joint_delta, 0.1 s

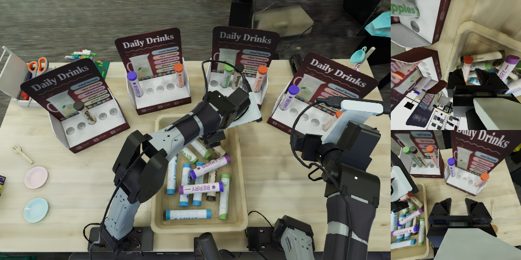R joints -22 50 49 -45 -11 -11, 272 -323 184, 70 -9 -71, -13 -99 -1, 49. L joints -46 123 105 -69 -19 26, 342 -14 76, 26 20 -94, -90 -30 -31, 46. Camera -13 3 844, 43 1 -90, 0 -100 -2

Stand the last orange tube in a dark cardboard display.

R500500500500500500501 L507513482534504509499
